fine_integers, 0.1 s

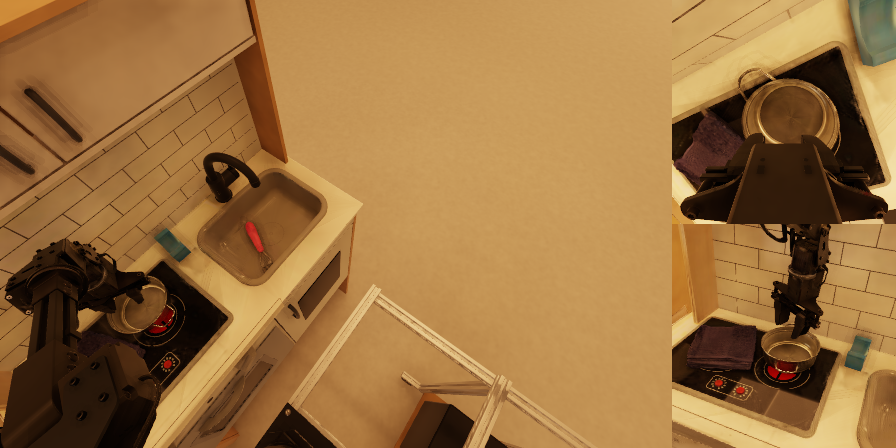R 353 -23 70, 4 10 -99, -40 -91 -11, 32. Camera 10 -137 567, 29 -36 -88, -78 -62 0
35292,-2299,6984,-29671,6215,-287,3230

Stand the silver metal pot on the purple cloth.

34837,-4543,7036,-29720,5304,-288,3552
